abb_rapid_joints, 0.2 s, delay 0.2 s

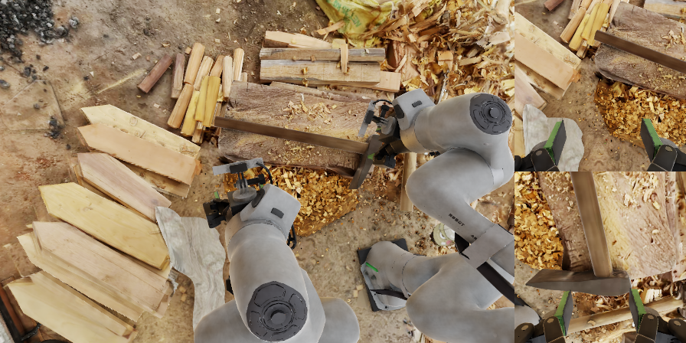R joints 20 -30 -13 -153 -6 126 -44, 382 -136 257, 6 4 -100, 84 -54 2, 68. L joints 5 -62 6 -161 1 125 10, 343 251 378, 44 0 -90, 1 -100 1, 88. Camera 328 275 1031, 7 -11 -99, -23 -97 9
T_ROB_R: MoveAbsJ [20.0,-30.2,-12.7,-152.6,-5.9,126.0,-44.3], vmax, fine, tool0;
T_ROB_R: g_MoveTo 68.2;
T_ROB_L: MoveAbsJ [5.5,-61.8,6.4,-161.2,1.5,124.6,9.6], vmax, fine, tool0;
T_ROB_L: g_MoveTo 87.6;

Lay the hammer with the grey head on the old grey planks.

T_ROB_R: MoveAbsJ [22.2,-25.1,-12.8,-149.6,-6.9,125.7,-49.6], vmax, fine, tool0;
